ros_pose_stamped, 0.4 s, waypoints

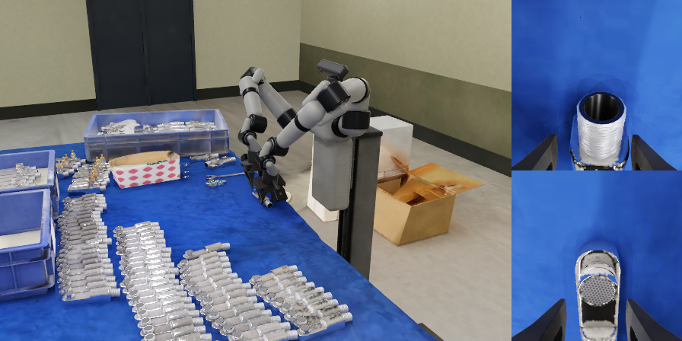R 282 -28 50, 0 11 -99, -100 -3 0, 34. L 274 61 22, 0 -29 -96, 100 6 -1, 42. Camera 910 1703 780, -32 -88 -34, -94 34 0
right_pose: {position: {x: 0.2817, y: -0.0282, z: 0.0501}, orientation: {x: -0.718, y: 0.694, z: 0.039, w: 0.040}}
right_gripper: {position: 0.0342}
left_pose: {position: {x: 0.2741, y: 0.0608, z: 0.0224}, orientation: {x: 0.676, y: 0.722, z: -0.105, w: 0.101}}
left_gripper: {position: 0.0419}

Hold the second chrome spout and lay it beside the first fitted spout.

right_pose: {position: {x: 0.2805, y: -0.0320, z: 0.0498}, orientation: {x: -0.719, y: 0.694, z: 0.036, w: 0.034}}
right_gripper: {position: 0.0341}
left_pose: {position: {x: 0.2761, y: 0.0588, z: 0.0227}, orientation: {x: 0.677, y: 0.721, z: -0.101, w: 0.104}}
left_gripper: {position: 0.0279}
